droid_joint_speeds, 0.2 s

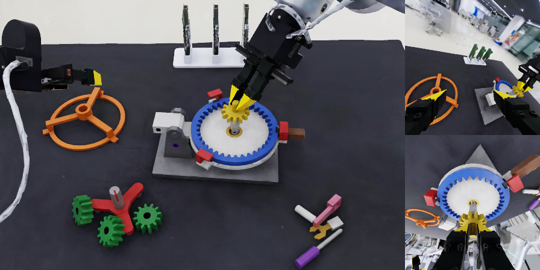R joints 32 -62 -21 59 16 2 74, 674 -58 153, -38 53 -76, -80 -60 -1, 14. L joints 19 -26 -7 113 12 84 26, 708 240 193, 55 -53 -65, -36 -85 39, 85. Camera 128 17 686, 66 0 -75, -4 -100 -3

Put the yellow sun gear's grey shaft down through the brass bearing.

[-0.01, -0.01, 0.00, 0.00, 0.00, 0.02, -0.01, 1.00, 0.00, 0.00, 0.00, 0.00, 0.00, 0.00, 0.00, 0.00]
